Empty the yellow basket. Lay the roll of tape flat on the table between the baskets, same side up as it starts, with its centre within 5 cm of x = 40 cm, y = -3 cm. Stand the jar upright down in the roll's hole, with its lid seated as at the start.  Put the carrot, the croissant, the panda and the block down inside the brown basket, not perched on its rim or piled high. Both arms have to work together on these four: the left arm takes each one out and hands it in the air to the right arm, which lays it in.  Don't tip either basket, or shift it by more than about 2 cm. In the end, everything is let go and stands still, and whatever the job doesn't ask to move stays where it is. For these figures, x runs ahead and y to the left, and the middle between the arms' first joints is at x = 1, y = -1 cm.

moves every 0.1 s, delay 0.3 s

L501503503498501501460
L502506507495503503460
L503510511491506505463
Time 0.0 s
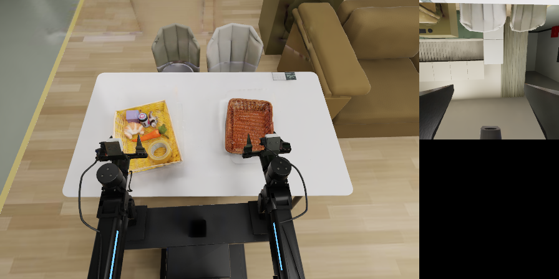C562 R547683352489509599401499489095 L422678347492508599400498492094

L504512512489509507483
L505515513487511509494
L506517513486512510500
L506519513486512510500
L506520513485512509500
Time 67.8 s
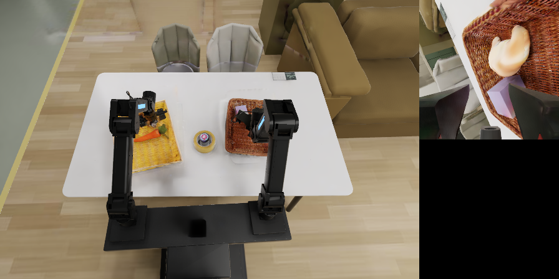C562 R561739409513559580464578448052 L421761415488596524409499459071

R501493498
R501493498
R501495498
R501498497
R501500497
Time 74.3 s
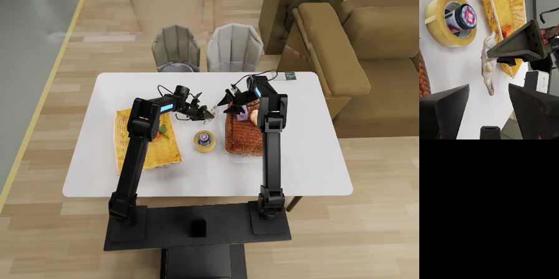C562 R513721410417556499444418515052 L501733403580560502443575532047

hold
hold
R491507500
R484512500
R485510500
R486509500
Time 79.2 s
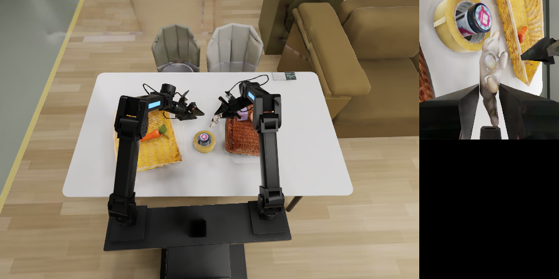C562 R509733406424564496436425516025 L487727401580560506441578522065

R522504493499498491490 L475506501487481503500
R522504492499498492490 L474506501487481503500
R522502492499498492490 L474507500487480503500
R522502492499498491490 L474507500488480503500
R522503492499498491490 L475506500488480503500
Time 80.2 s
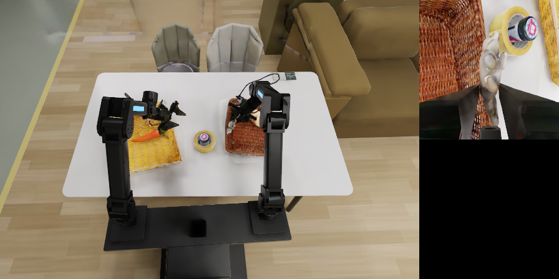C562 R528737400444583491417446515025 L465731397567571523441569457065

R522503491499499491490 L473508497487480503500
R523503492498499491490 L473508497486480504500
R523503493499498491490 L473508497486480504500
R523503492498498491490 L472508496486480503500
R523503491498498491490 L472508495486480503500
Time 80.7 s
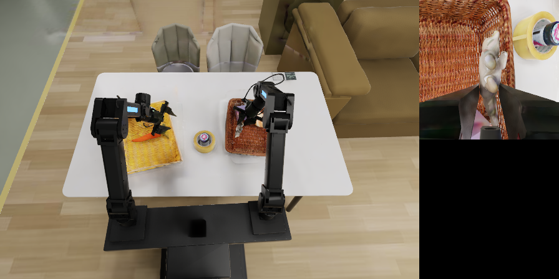C562 R538739396457589488410458514025 L454733396557578526456556430065

R523503491498499491490 L472508494486480504500
R522504491498499491490 L473508495486480504500
R522504492499498491490 L473508495486480504500
R522505492499498491490 L472509494485480503500
R523506493499499491490 L472511492485480503500
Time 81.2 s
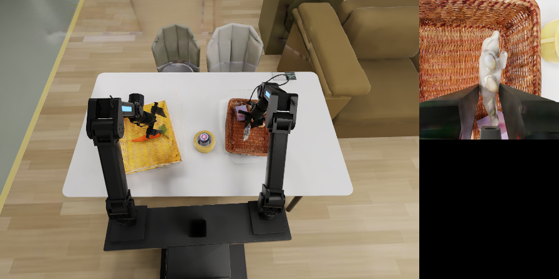C562 R547742393470594485405472513025 L443735394546585525477539411065

R522508493499499491490 L472512490484480504500
R521510493499499492490 L473512491484480504500
R517512495499499495490 L473512490484480504500
R516515496500499497490 L472512489484480504500
R511518496 L473513489485481503500
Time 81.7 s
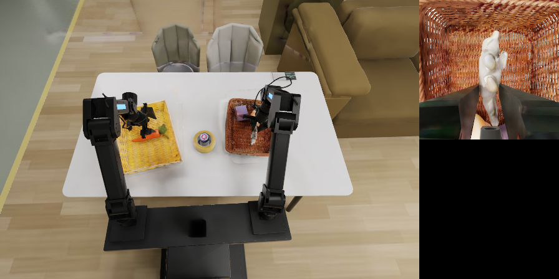C562 R557745390483597483402485512025 L433737393537591520503521402065

R507518496 L475514490487484503500
R504512498 L483512490490489503500
R503509499 L487511491493493502500
R503508499 L489512492495495502500
R503508499 L488513492495496502500
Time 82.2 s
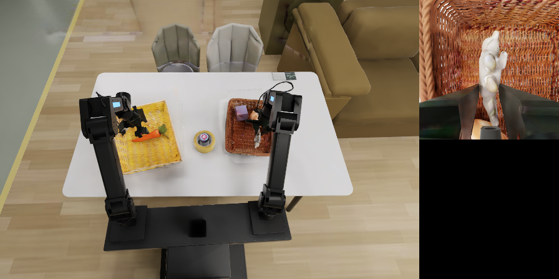C562 R561752389486598483401488511025 L423740392530594513528504404065

R503505499 L490510494496497502500
R503504499 L494510495497498502500
R502505499 L496511495497498502500
R502505499 L497513494497498502500
R502505499 L498512494497498502500
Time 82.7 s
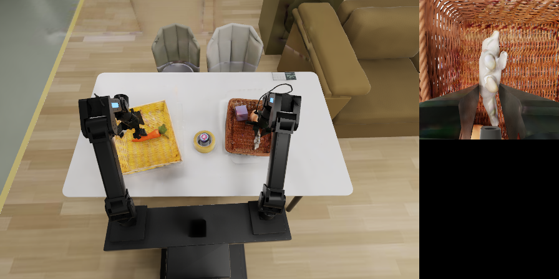C562 R562755389486598483401488511025 L420743391529595511532501405065

R502503499 L498510495497499501500
R502502500 L497507495497499501500
R502502499 L497505494497499501500
R502502499 L497504495497499501500
R502502499 L497504495497499501500
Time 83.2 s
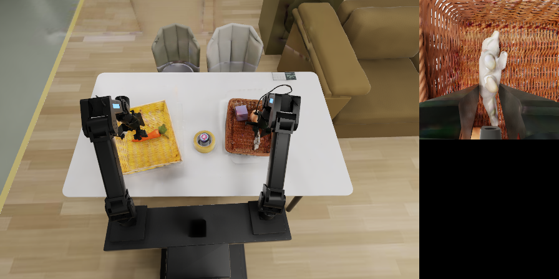C562 R561756388486598483401488511025 L420747391529595511533501406065

R502502499 L497504494497499501500
R502502499 L498504494497499501500
R502501499 L498502496
R501501499 L499501498
hold
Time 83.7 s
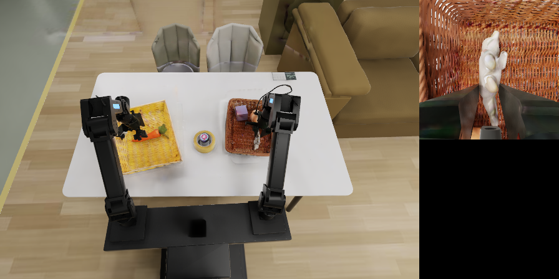C562 R561756388486598483401488511025 L419747391529595510533500406065

hold
hold
R501501500500500500518 L503509501500500500495
R501501499500500500518 L505519502500500500495
R500500500500500500514 L508525502
R499495501 L509525504
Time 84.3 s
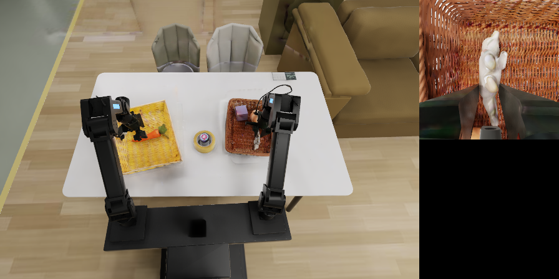C562 R562757388486598483401488511026 L419748390528596509534499406064

R500483503 L507520505
R501472505 L506516505
R501466505 L504508504
R500470503 L502502503
R499476500 L501500502
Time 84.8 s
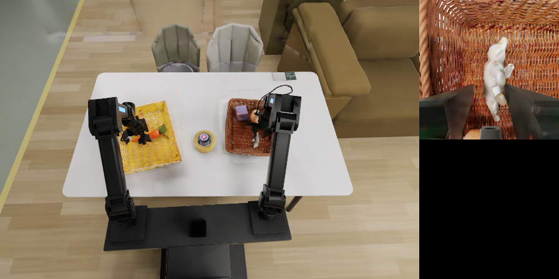C562 R563755388487598482401489511041 L422759390528596508534498406061

R499481500
R500483501
R500485501
R499490501
R499491501
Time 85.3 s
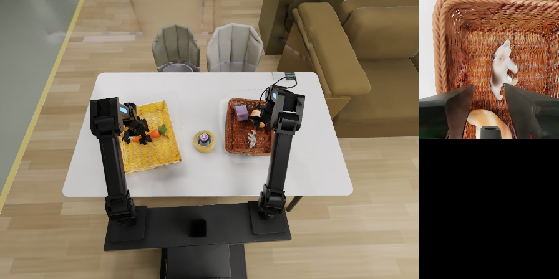C562 R563744389487598483401489511041 L422760391528596509534499406061

R499490501
R499488501
R499487502
R499489501
R499493501
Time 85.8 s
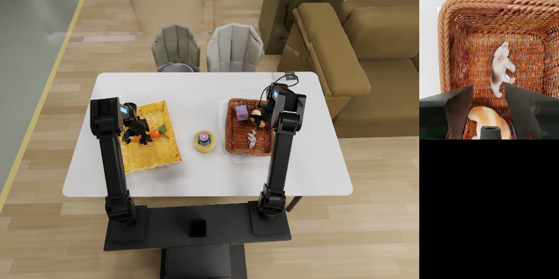C562 R563741389487598482401489511041 L422760391528596509534499406061

R499495501
R499496501
R499496501
R499496501
R499496501
R499498501
hold
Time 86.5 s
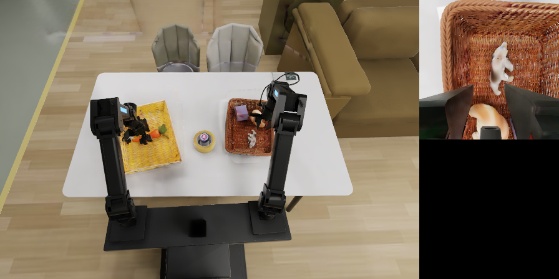C562 R563739389487598483401489511041 L422760391528596509534499406061

hold
hold
R496498501500500501523 L500500500500500500460
R493497502501499502523 L500500500500500500460
R487495504502499505513 L500500500500500500460
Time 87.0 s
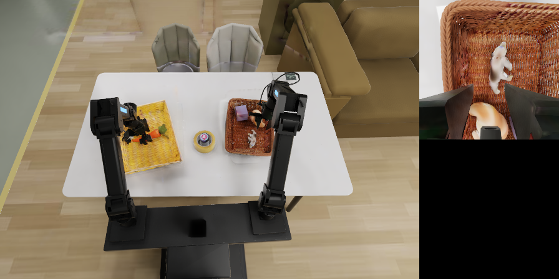C562 R563738390486598483401488511041 L422760391528596509534499406061

R482494505503498508500 L500500500500500500468
R480494506504497510500 L500499500500500500469
R480493506504497510500 L500498500500500500470
R480493506504497510500 L500486500
R480494506504497510500 L500475500
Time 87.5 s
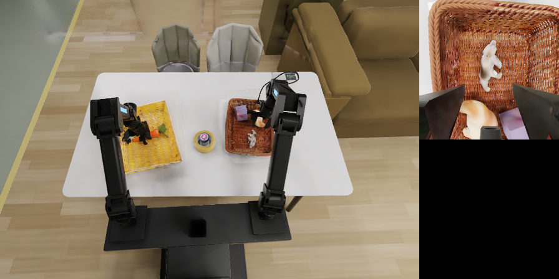C562 R558736391479597485402481509064 L422760391528596509534499406031

R483495505504497509500 L503464502
R485495505504497507500 L506460502
R487495505504498507500 L509460500501501499490
R491498503503498505500 L506474500
R489498503503498505500 L515479502503505498490
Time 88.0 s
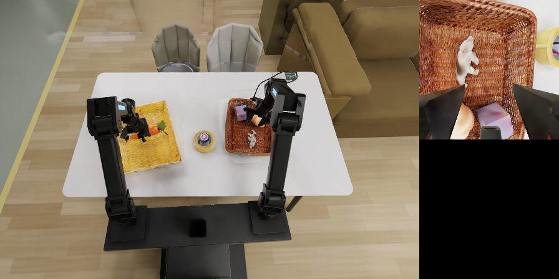C562 R550733393466593489406466505064 L423751392528596509534499406031

R486496504503498507500 L526479503505509496490
R486496504503498507500 L526479505506510496490
R485495505504498508500 L529484507508513494490
R484494506505497508500 L531489507510515494490
R480493507505497510500 L537490508513518493490
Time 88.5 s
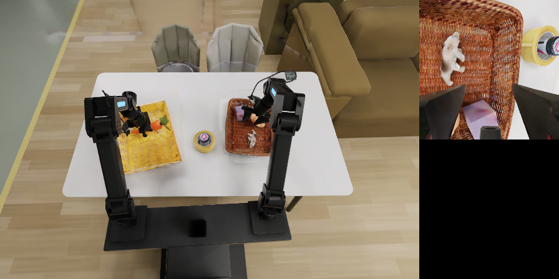C562 R545731394457590491410457501064 L429740393530595511527503404031

R479493506505497510500 L540490511514519492490
R480493507505497511500 L538490512514519492490
R480493507505496511500 L538491511514519492490
R480493506505496511500 L539493510514520492490
R479495505505497511500 L539494509513520492490
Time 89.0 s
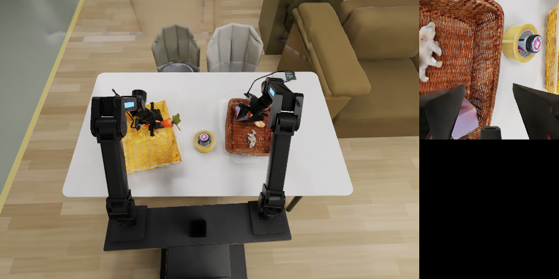C562 R538727396445584495416445496064 L445737395542590516504516401031

R480495506505497511500 L539493509513519492490
R480495506505497510500 L539492509514519492490
R480495506505497510500 L539492509514519492490
R479495506505497511500 L539492509514520492490
R479496506505497511500 L538492508514520492490
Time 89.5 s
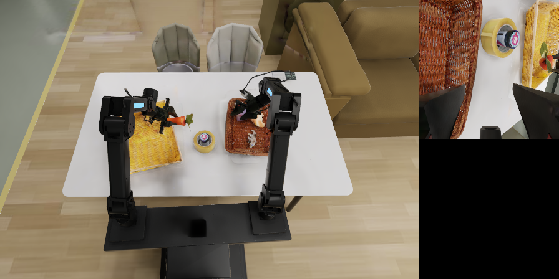C562 R530723398433574497427433488064 L462735399556581518479535409031

R480496506505497511500 L539492507514520492490
R480496507505497511500 L539492507514519492490
R480496506505497510500 L539492507514519492490
R481498505504497508500 L537492507513519492490
R484499504503498506500 L533492506512518492490
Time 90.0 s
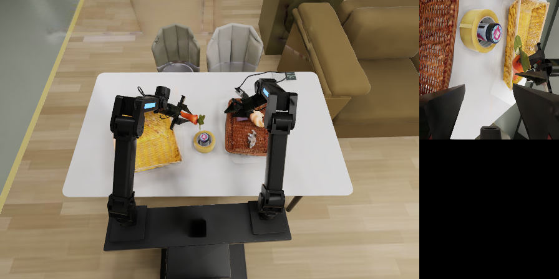C562 R521721400422562499439423482064 L479734403568572515459554426031

R489500503502499504500 L524494502509514494490
R492502502 L520495501508512495490
R493503501 L518495502507511495490
R493504500 L517494501507510494490
R494503500 L514495500506509495490
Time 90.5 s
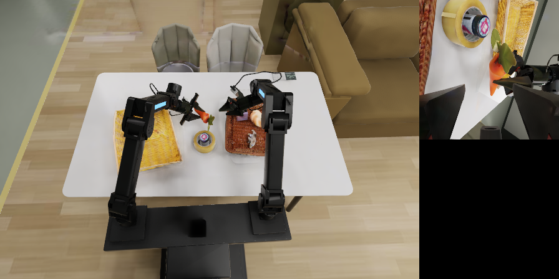C562 R515719402417555499447419477064 L493733407577564508449568447031

R495503500 L511495501505507496490
R496503500 L509495501504506496490
R495503500 L509495500503505496490
R495503500 L510496500503505496490
R495504500 L511495500504506497490
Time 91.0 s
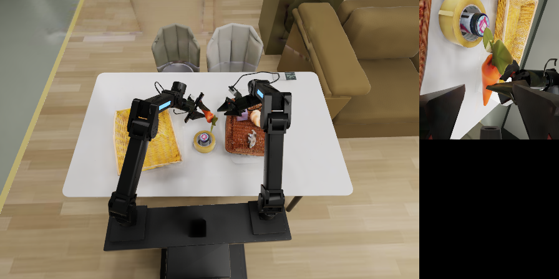C562 R513720402416555499447419477064 L498732408580560504447574459031

R496504500 L508495500503505497490
R497503500 L504496499502503497490
R498503499 L502496499501502497490
R498503499 L502496500502502497490
R498503500 L502495501502502497490
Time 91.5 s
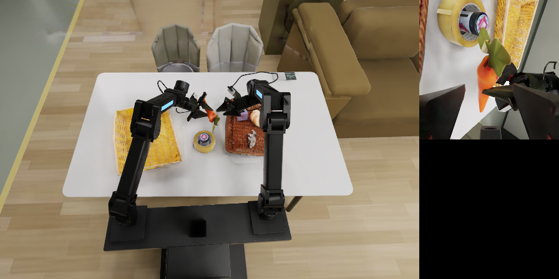C562 R512720402416555499447419476064 L502732409581559501446576463031

R498502500 L502495501502502497490
R498502500 L501497501
hold
hold
hold
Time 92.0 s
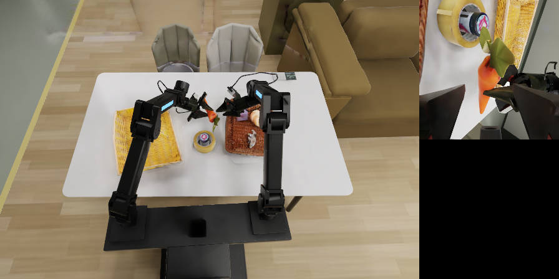C562 R512721402416554499447418477064 L502731409582557501447577465031

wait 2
R493505499
R486510498500499500500
R488508499
R490507501
R492507501
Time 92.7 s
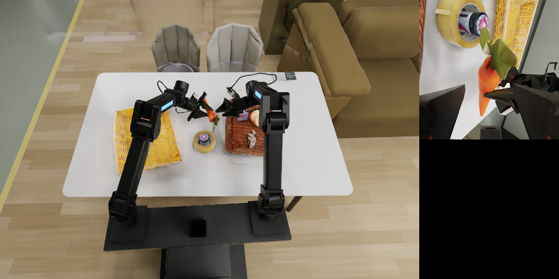C562 R510722401416554499448418477064 L502731409583556501447578465031

R491508501500500500500
R492506501
R495504501
R495503501
R495504500
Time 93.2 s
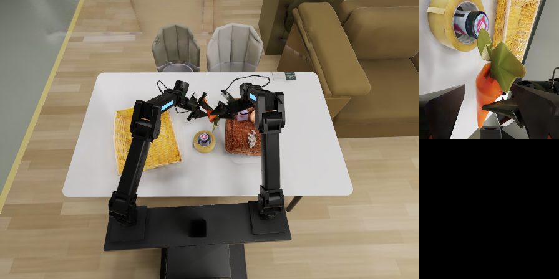C562 R505726401416554497448418476064 L502731409583556501447578465031

R494505501
R495504501
R497503501
hold
hold
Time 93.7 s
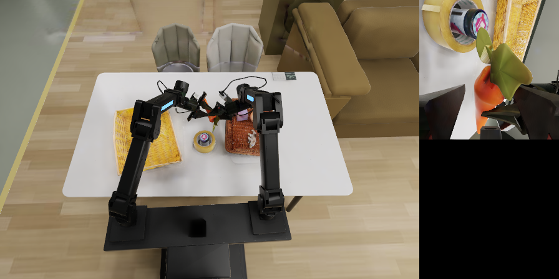C562 R502728401416553498449418476064 L502731409583556501447578465031

hold
hold
R501501500500500500460
R501501500500500500460
R501500500500500500460
R501500500500500499460
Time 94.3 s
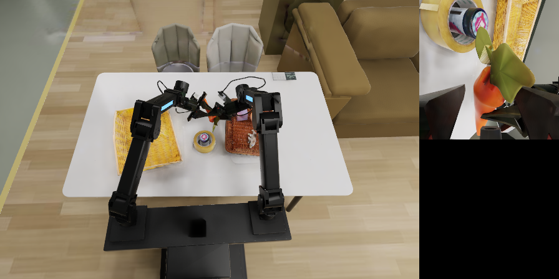C562 R501728401415553498449418476057 L502731409583556501447578465031

R501501500500500499460
R502501500500500499460
hold
hold
hold
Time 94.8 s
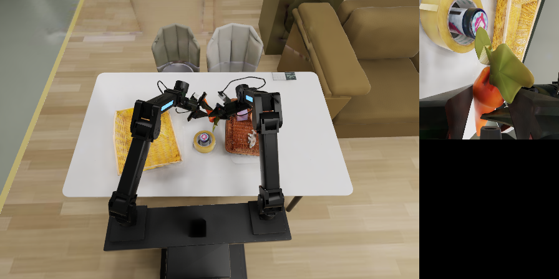C562 R501728401415553497449417477041 L502731409583556501447578466031

hold
L500499500500500501520
L500500500500500501520
L500500500500499500516
R497497500
R496497500
R497497500 L501496502
R497497500 L500498502
R498498500 L500499501
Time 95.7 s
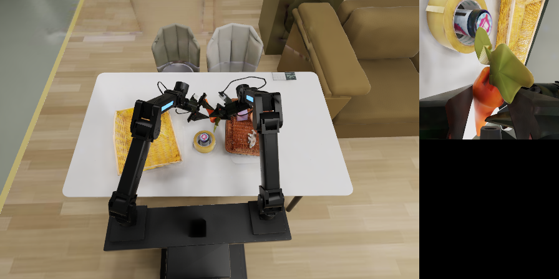C562 R502729401417555498447419477041 L502732408583556500447577465049

R498499501
L498500500
L497499500
L495498500
L494497500
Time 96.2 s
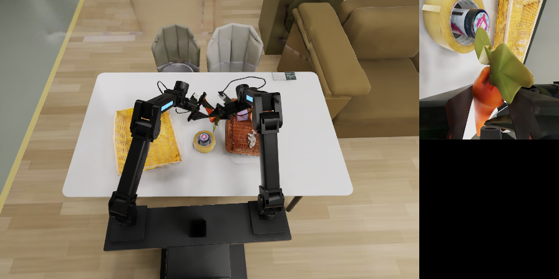C562 R502728401416554497448418476040 L502731409583556501448578465049

R500499500 L492496500
R500498500 L490495499
R506493497 L488493499
R512488494500501499490 L487492498
R519489492498504493490 L487491497
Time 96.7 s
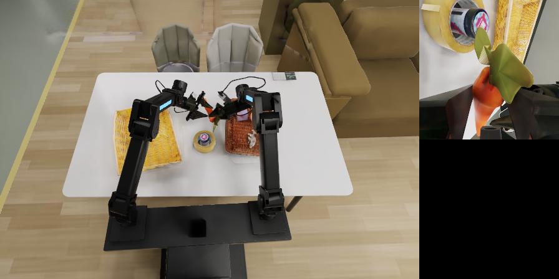C562 R501728401416554497448418476040 L500730409583556502448578465049

R522493492497508487490 L487490497
R523498490495510483490 L486489496
R524500492494512482490 L485489496
R526501493494512481490 L486490496
R527501492494513480490 L486490495
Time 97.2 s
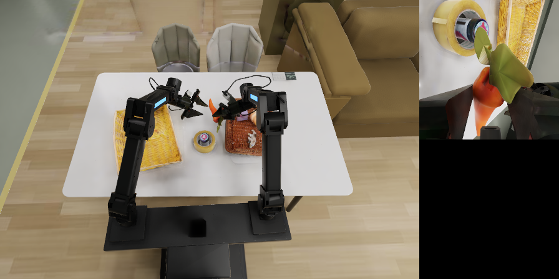C562 R507724398421561501440422482040 L494726409582557502447577465049

R526501491494513480490 L487489494
R526501491494512481490 L487489495
R525501490494512481490 L486489495
R526501488494512481490 L486489495
R526502489494513480490 L486489494
